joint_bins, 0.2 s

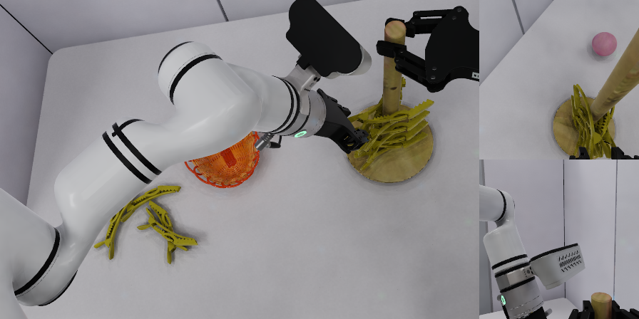R joints 35 112 -62 -52 -82 -79 88, 467 -46 322, 39 91 -9, 92 -40 0, 22. L joints -62 -101 118 67 120 68 -176, 438 5 158, 25 -35 -90, -84 -55 -2, 33. Camera 144 -12 863, 33 22 -92, 2 -97 -22

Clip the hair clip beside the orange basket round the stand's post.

128 128 128 128 128 128 128 0 128 128 128 128 128 128 128 149
